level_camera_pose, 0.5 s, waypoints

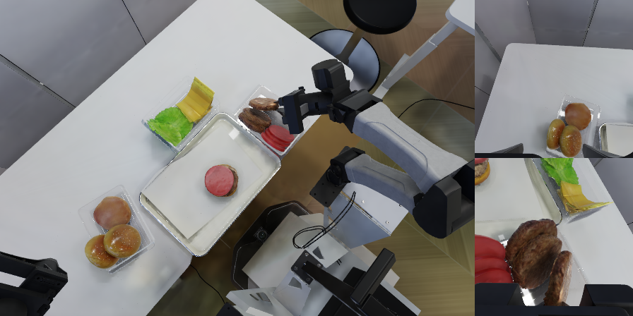R 121 696 325, -78 61 16, -24 -52 82, 18. L -338 468 -103, -57 69 45, 61 0 79, 74. Camera 765, 0 97 23, 100 0 0
R530674331422561516476448582018 L415617224443569545561500579074

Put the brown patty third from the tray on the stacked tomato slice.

R524657319422551536472419552012
